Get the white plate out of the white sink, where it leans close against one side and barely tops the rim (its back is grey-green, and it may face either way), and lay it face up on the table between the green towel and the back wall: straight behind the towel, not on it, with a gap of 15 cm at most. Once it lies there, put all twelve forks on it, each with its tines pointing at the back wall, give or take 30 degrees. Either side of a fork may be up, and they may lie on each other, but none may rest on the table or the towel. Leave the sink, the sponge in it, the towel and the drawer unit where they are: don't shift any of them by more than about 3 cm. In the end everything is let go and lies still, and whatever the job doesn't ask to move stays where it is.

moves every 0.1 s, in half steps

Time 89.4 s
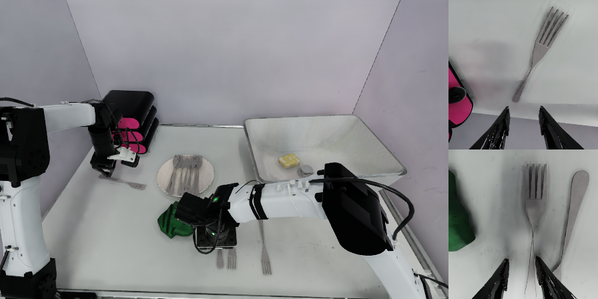C541 R497671341495597524600504503037 L402656398485599508502508400041

R527532506500502488500 L516506510487550492500
R527532506500502488500 L517508508487548492500
R527532506500502488500 L517506506488546490500
R527532506500502488500 L517506506488542490500
R527532506500502488500 L517502504490532489500
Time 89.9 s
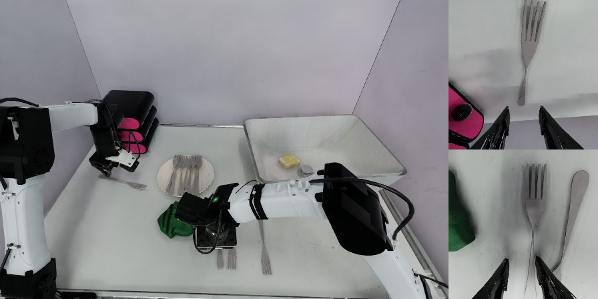C541 R497671341495597524600504503037 L402658399486599506478502403041

R527532506500502488500 L515500504492520489500
R527532506500502488500 L516500502494512489500
R527532506500502488500 L516500502494508489500
R527530506500502488500 L514500502496506488500
R527532506500502488500 L514500502496504488500
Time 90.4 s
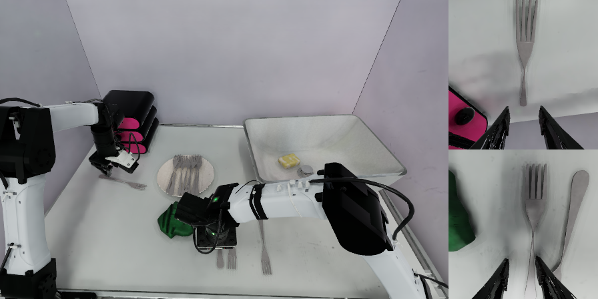C541 R497671341495597524600504503037 L402658399486599505472501404041

R527530506500502488500 L516500502496504488500
R527530506500502488500 L514498502496504488500
R527532506500502488500 L516500502496504488500
R527530506500502488500 L516500502496502488500
R527530506500502488500 L516500502496502488500
R527530506500502488500 L514498502496502488500
R527530506500502488500 L514498502496502488500
R527532506500502488500 L516498502496502488500
R527532506500502488500 L516500502496502488500
R527530506500502488500 L516500502496502488500
R527530506500502488500 L516500502496502488500
R527530506500502488500 L514500502496502488500
R527530506500502488500 L516498502496502488500
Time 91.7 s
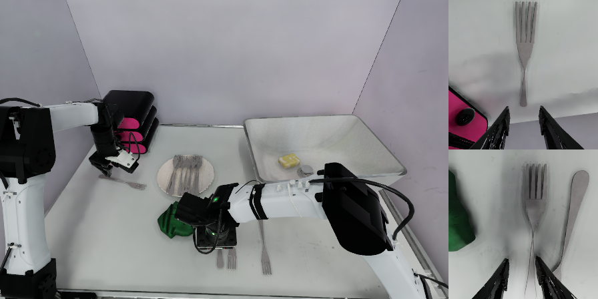C541 R497671341495597524600504503037 L403658399487599505472501404041

R527530506500502488500 L514500502497502490500
R527530506500502488500 L512498500497502492500
R527530506500502488500 L510500501497502492500
R527530506500502488500 L510500502497502492500
R527532506500502488500 L510500502497502492500
R527530506500502488500 L510500502497502494500
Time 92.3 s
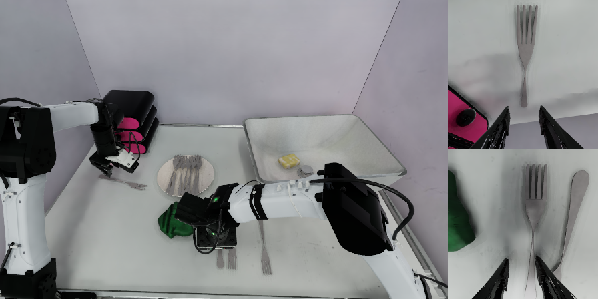C541 R497671341495597524600504503037 L403658399488599504472501404041

R527530506500502488500 L510498501497502494500
R527532506500502488500 L510498501497502494500
R527524506500502488500 L512512496497502494500
R527514506500502488500 L513524490497504494500
R527516506500502488463 L513534490499504494500
R527516506500502488463 L514544486497504494500
R527494504500502488479 L513538494499504494500
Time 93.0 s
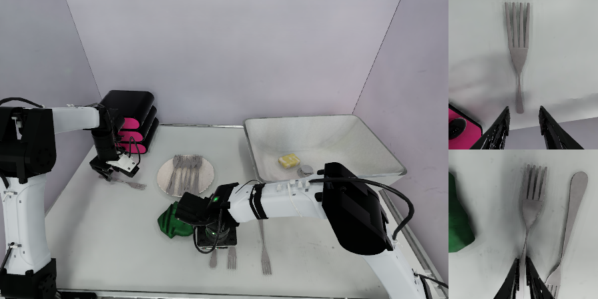C541 R497671341495597524600504503008 L403662397488599502472499404041

R525472502500502488493 L514532502501504494500
R525438502500502488493 L515532504501504494500
R521406505501502490493 L514538500499504494500
R501384536503506506493 L514540496497502494500
R492376566503510518493 L514538496497502494500
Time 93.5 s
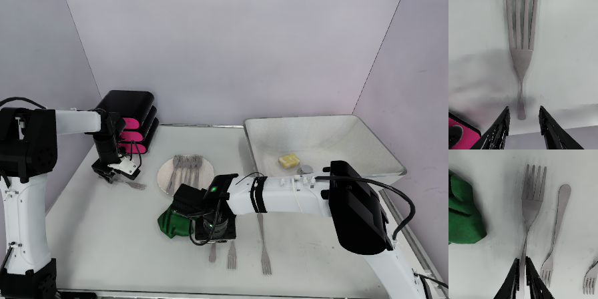C541 R497662343496597524600504502008 L403666398488599504472500404041

R480380608503514534493 L514534496497504494500
R467386634502516544493 L514532496497504494500
R453408644502514552493 L513532494497502494500
R435428647505512558493 L513532494497504494500
R421468647503508560493 L513532494497502494500
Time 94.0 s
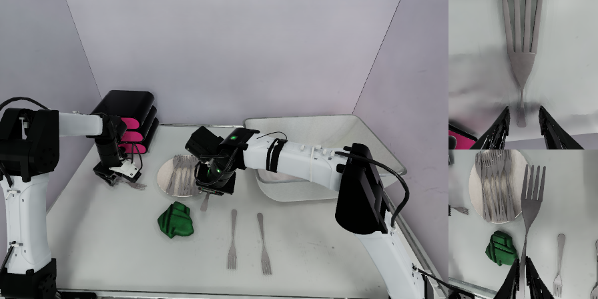C541 R490645371473591530594531489008 L403669398488599504472501404041

R417508648501508559493 L513530494497502494500
R418540642499506559493 L513528494497502494500
R419546637501506561493 L513528494497504494500
R431546597501504550493 L513528494497502494500
R440538561504502542493 L513528494497502494500
